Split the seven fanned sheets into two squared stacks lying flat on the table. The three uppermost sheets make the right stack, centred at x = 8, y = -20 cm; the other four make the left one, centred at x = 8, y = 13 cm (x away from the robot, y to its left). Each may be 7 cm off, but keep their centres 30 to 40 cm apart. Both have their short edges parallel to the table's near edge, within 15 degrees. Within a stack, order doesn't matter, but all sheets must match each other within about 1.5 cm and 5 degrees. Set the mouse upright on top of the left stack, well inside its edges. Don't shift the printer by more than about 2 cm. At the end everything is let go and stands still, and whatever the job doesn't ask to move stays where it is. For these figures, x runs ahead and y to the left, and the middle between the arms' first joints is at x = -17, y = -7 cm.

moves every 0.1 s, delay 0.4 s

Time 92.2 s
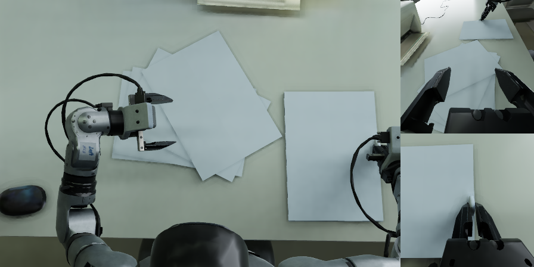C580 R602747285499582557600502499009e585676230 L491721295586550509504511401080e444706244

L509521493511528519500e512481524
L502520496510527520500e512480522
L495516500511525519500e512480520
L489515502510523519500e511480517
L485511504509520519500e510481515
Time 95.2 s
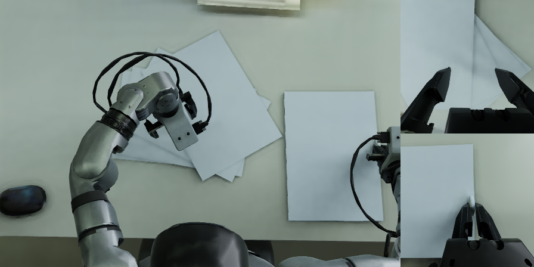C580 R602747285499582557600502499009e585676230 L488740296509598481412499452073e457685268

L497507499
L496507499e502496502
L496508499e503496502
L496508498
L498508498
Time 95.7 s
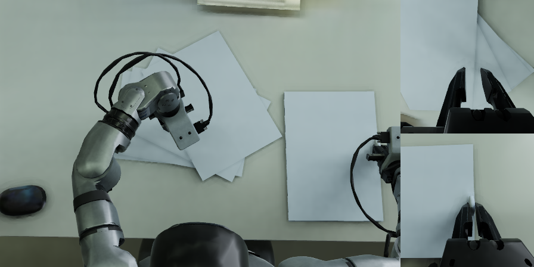C580 R602747285499582557600502499009e585676230 L489741296511598481413500451026e458685268

L499506499
L498506499
L497507499
L497508499
L496508498
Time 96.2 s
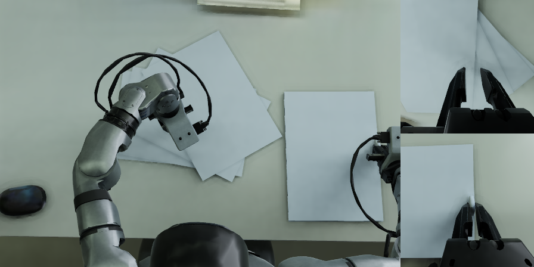C580 R602747285499582557600502499009e585676230 L489743296510598482413500451026e459685268

L495508498
L496508498
L496508499
L496508499
L495508498
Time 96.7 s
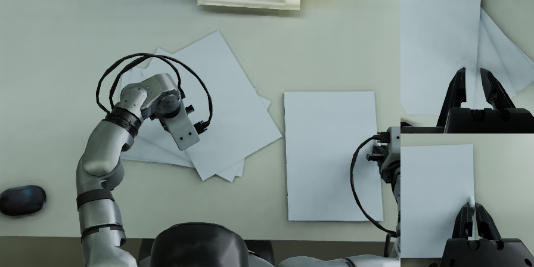C580 R602747285499582557600502499009e585676230 L489744296511598482413501451026e460685268

L495509498
L496509498
L496507498
L494505498
L495504498
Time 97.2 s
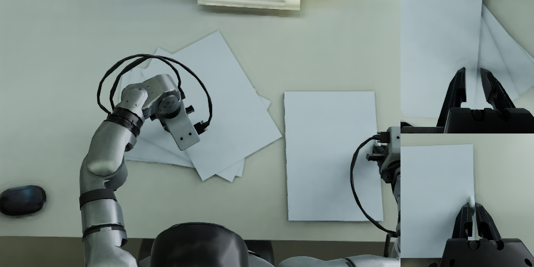C580 R602747285499582557600502499009e585676230 L489746297511598482413501451026e462686268

L495504498
L495504498
L497503498
L498502499
hold
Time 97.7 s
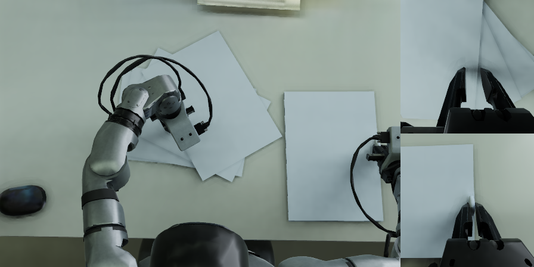C580 R602747285499582557600502499009e585676230 L489747297511598482413501451026e463687268

hold
hold
hold
L500500500500500500475
L500500500500500500475
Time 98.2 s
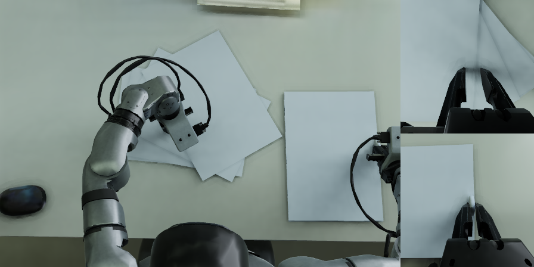C580 R602747285499582557600502499009e585676230 L488748296510598481413499452026e463687268

L500500500500499500488
L501500500500499500493
L501500500500500500493
L500500500500500500493
L500490500
L500480500
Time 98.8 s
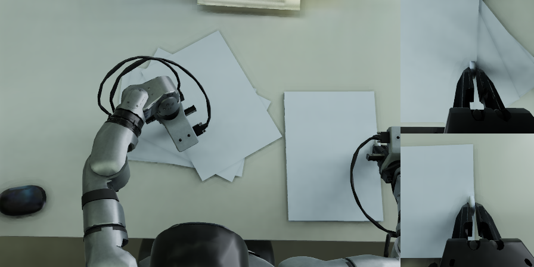C580 R602747285499582557600502499009e585676230 L488748296509598481413499452008e463687268

L501482494500494500493
L506489490500489498493
L506495489500488498493
L507496489500489498493
L507496490501489498493
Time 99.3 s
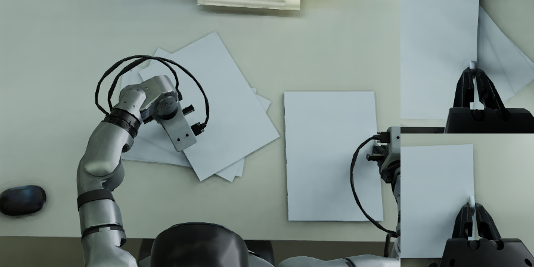C580 R602747285499582557600502499009e585676230 L487746296508598481413498450008e460686268

L505496491501487499493
L507496494501491498493e493495498
L507496495501492498493e495494499
L504498494500492499493
L504498493500491499493
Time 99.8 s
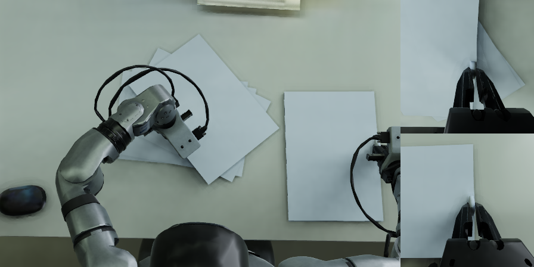C580 R602747285499582557600502499009e585676230 L487745291511598483423497437008e451685265

L504497494500491499493
L504498496500493499493
L504498497501494499493
L504497498501493499493
L504497497501493498493
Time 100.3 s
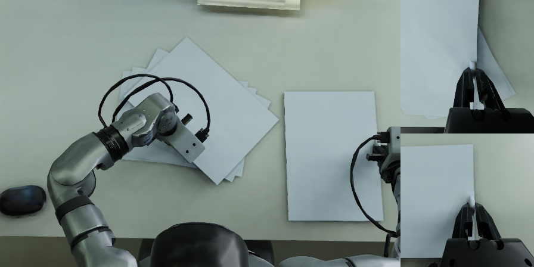C580 R602747285499582557600502499009e585676230 L488744288513598484432498427008e448684264

L504497498501493498493
L504497498501494498493
L504496498501494499493
L504496499501495499493
L504497499501495499493
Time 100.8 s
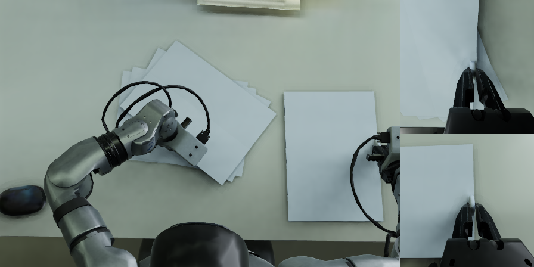C580 R602747285499582557600502499009e585676230 L488745285514598485439497421008e447685263

L504497499501494498493
L504497498501494498493
L504497498501493498493
L504497499501493499493
L504497499501493499493
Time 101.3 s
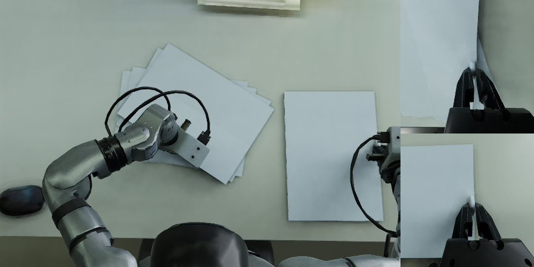C580 R602747285499582557600502499009e585676230 L489744284515598487445497416008e446685263

L504497500502495499493
L504497500502498498493
L503496501
L503496502
L503497502
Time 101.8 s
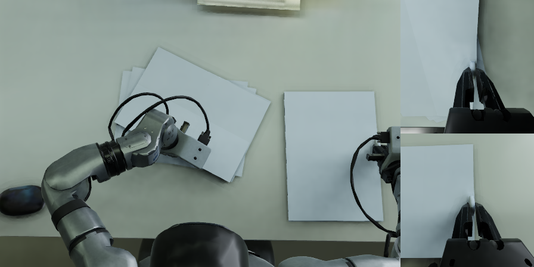C580 R602747285499582557600502499009e585676230 L489745282516598488454497411008e445686262

L503497502
L502498502
L501498501
L501499501
hold
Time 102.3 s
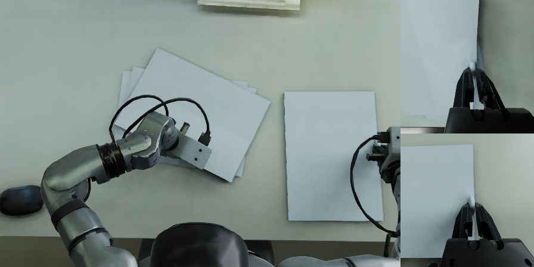C580 R602747285499582557600502499009e585676230 L490744282517598489455498411008e445686262

hold
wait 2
L497501501499500500518
L494502502500500500518
L493502503500499500513
L492502503
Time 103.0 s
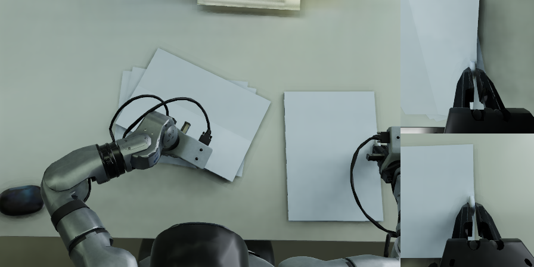C580 R602747285499582557600502499009e585676230 L490744282518598490455499411008e445686262

L494502503
L494502502
L496501502
L497502501
L499504501
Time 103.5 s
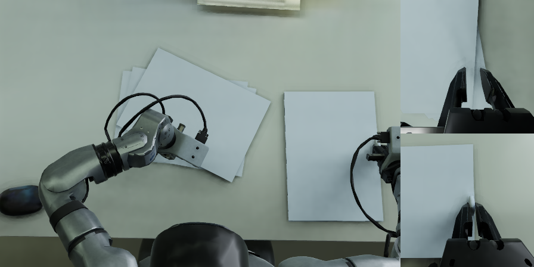C580 R602747285499582557600502499009e585676230 L488744283518598490455499411024e444686261

L499505500
L499505500
L499505500
L499506500
L498507500
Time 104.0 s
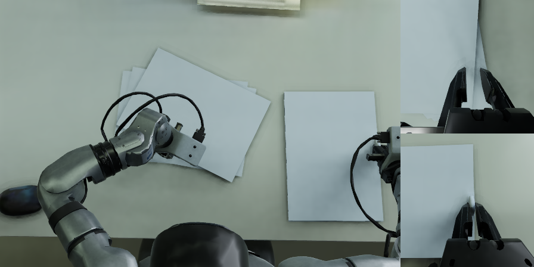C580 R602747285499582557600502499009e585676230 L487745284518598490455499410024e443686261

L498506500
L498506500
L499506499
L499506499
L498504499
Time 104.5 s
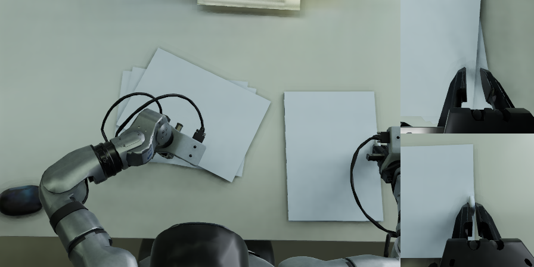C580 R602747285499582557600502499009e585676230 L487747284519598490456499410024e444687261

L498503499
L498502499
L498502499
L498502499
L498501499
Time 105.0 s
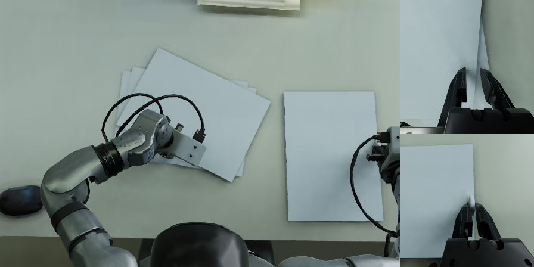C580 R602747285499582557600502499009e585676230 L488748284519598490456499410024e444688261

L498501499
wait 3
L499501500499500500476
L500501500500500500476
L500500500500500500488
L500500500500500500493
L500500500500500500493
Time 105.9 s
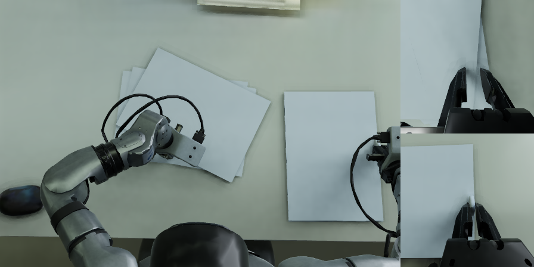C580 R602747285499582557600502499009e585676230 L487749284518598490455499411018e444688261

L500500500500500500493
L500490500
L500481500
L502482497500497500493
L506489496500495499493
L506495495501493499493
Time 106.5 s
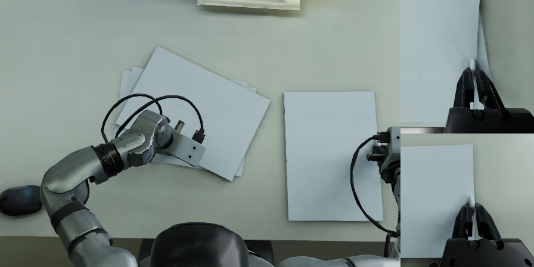C580 R602747285499582557600502499009e585676230 L487749284518598490455499411008e444687261

L505496496501493499493
L505497496501494498493
L504497498501494498493
L504497498501494499493
L504496500501496499493
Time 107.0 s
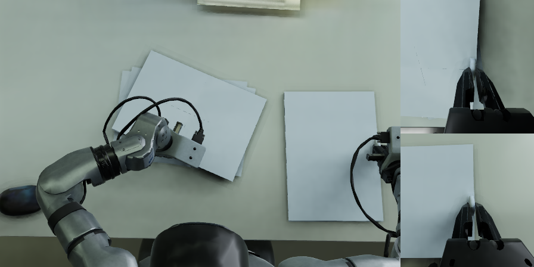C580 R602747285499582557600502499009e585676230 L487745282517598490461498408008e443686261

L504497499501497499493
L504498498501496499493
L504498498501495499493
L505497498501495499493
L505497498501495498493
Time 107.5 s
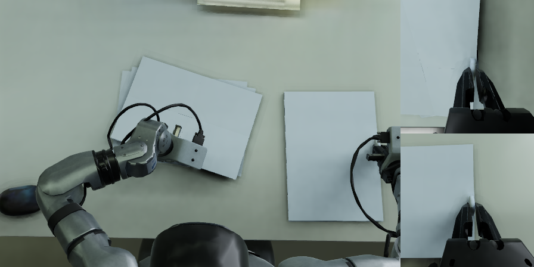C580 R602747285499582557600502499009e585676230 L487745280518598492468498405008e443687260

L505498497501495498493
L505498498501495499493
L505498498501495499493
L505498498501496499493
L503498499501497499493
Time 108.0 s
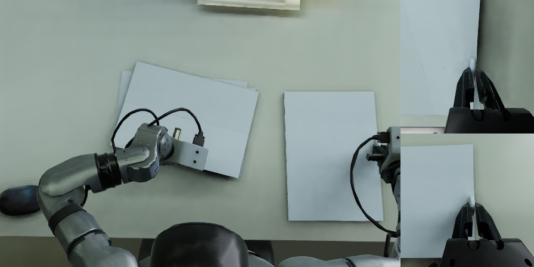C580 R602747285499582557600502499009e585676230 L488745278518598493475498403008e443688260

L503497501
L503497501
L503498501
L503498501
L503498501
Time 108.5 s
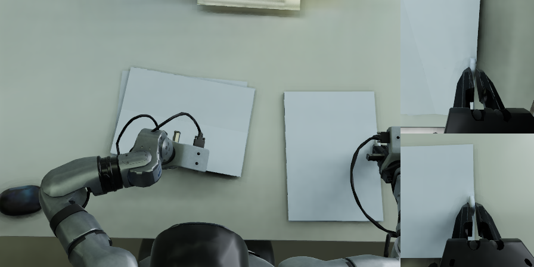C580 R602747285499582557600502499009e585676230 L488745277519598494482498402008e443689259

L502499501
hold
hold
hold
L500497500500500500518
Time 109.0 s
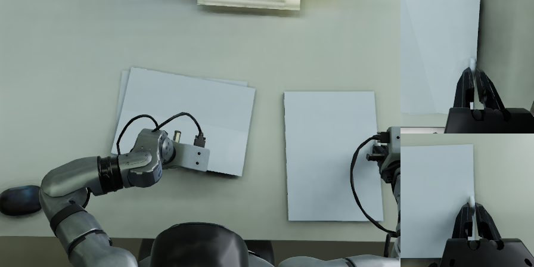C580 R602747285499582557600502499009e585676230 L489745277519598495482498402008e443689259

L500494500500500500518
L500494500500500500514
L499496500
hold
hold
hold
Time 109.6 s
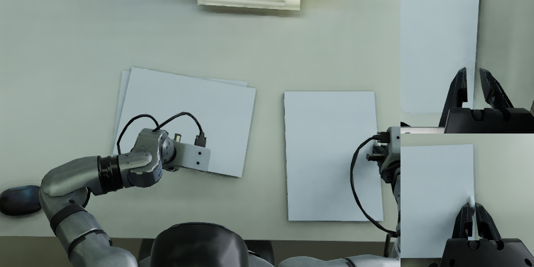C580 R602747285499582557600502499009e585676230 L489744277520598495482499402024e443689259

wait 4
L506501499500501498500e502501501
L523502497499502491500e506503503
L545502493498503483500e512507506
L562499489496502476500e517509507
L566494489495499474500e519509507
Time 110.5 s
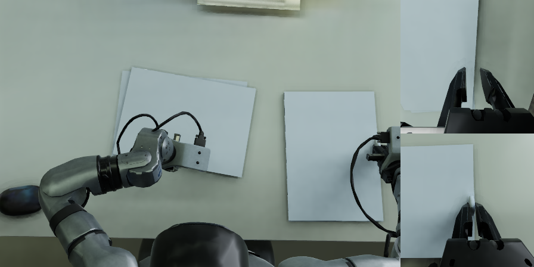C580 R602747285499582557600502499009e585676230 L489743277520598495482499402025e444689260

L560490489494497476500e517507506
L542491493496496483500e512505504
L522494496498497491500e506502502
L508497500499499496500
L503499500
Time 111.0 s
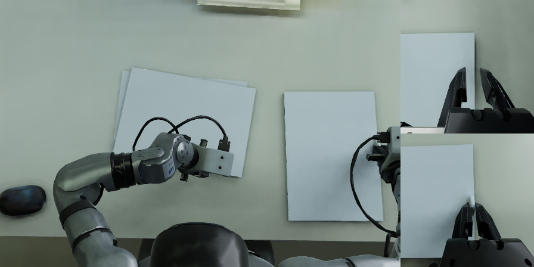C580 R602747285499582557600502499009e585676230 L510742273545589490479500402025e449691262

L502499499
L501500499
L501500498
L501500498
hold
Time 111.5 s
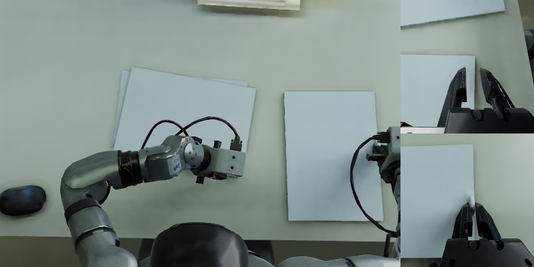C580 R602747285499582557600502499009e585676230 L518741272555583489482499402025e451692263

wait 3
L501504500500500500492
L501507500500500500492
L501510500500499500495
L499511501
L500509502
L499508502
L499508501
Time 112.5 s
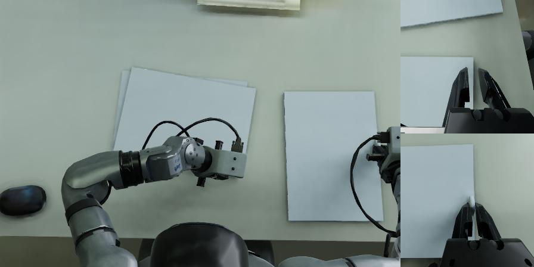C580 R602747285499582557600502499009e585676230 L518742271556582488482498402018e452693262

L499508501
L499507502
L499507501
L499506501
L500506501
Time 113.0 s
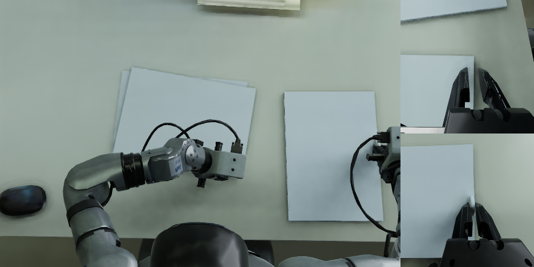C580 R602747285499582557600502499009e585676230 L519745271556582488482498402018e452694262

L500506501
L499507501
L499507501
L499507501
L499506500
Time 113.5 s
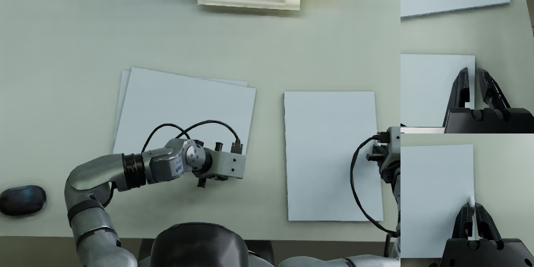C580 R602747285499582557600502499009e585676230 L519747271556582488482498402018e452695261

L499506500
L499506500
L498505500
L498504500
L497504500
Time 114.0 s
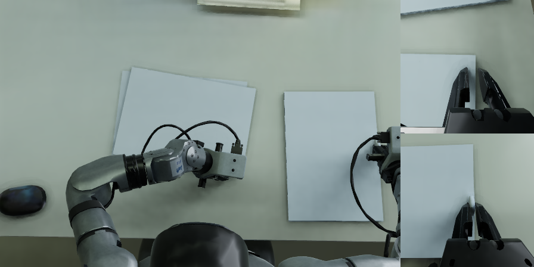C580 R602747285499582557600502499009e585676230 L519748271556582488482498402018e453696261

L497504500
L497504500
L497504500
L498503500
L498503500
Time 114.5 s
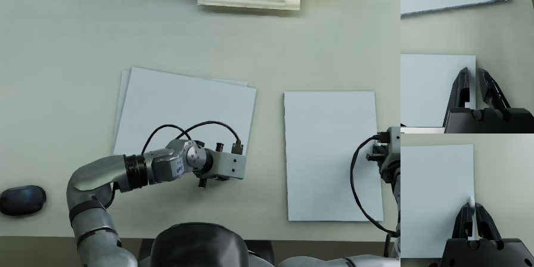C580 R602747285499582557600502499009e585676230 L519749271557582488482499402018e453696261

L498503500
L498503500500500501483
L498503500500500501483
L497503499500499502492
L497503499499499502492
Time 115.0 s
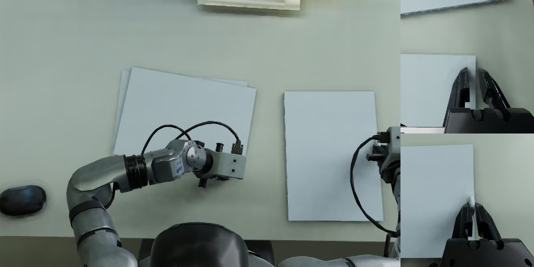C580 R602747285499582557600502499009e585676230 L519749271557582489482499402018e453696261

L497503499499499502492
L498492499
L498481499
L498483499
L503486500
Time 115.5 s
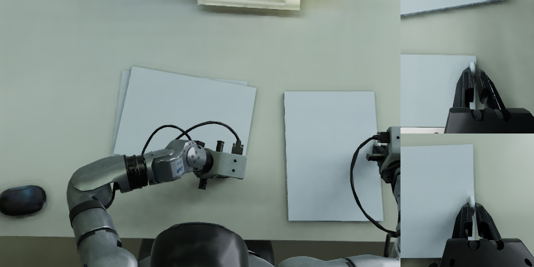C580 R602747285499582557600502499009e585676230 L520749271557582489482500402009e453696261

L505491501501501497492
L505493502501501497492
L505493502501501497492
L505493502501501497492
L504494502
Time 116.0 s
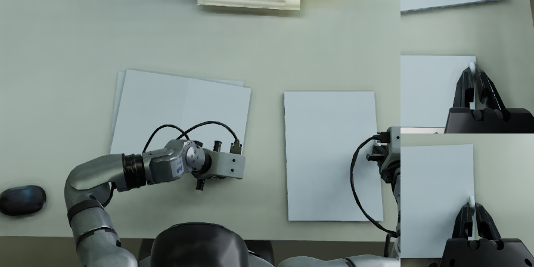C580 R602747285499582557600502499009e585676230 L517747271554584489484498401009e452695261

L503496501
L501498500
hold
hold
hold
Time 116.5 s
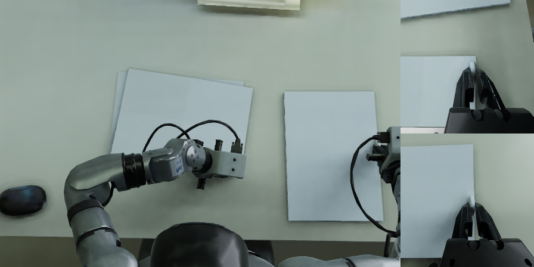C580 R602747285499582557600502499009e585676230 L518745271555583489483499401009e452695262

hold
L500499504500497500492e501499501
L500496510500493500492e501499501
L500495513500491501492e502499502
L499498510500493501492e501499501
L499500505500496501492
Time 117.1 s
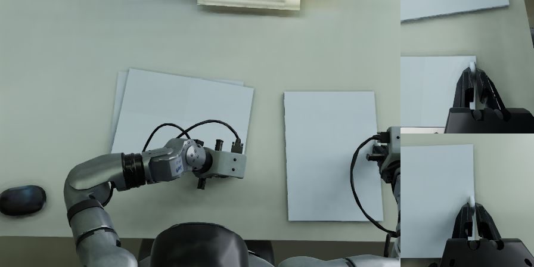C580 R602747285499582557600502499009e585676230 L519745271556582489483499402009e452694262

L499501502
L498501502
L499501502
hold
hold
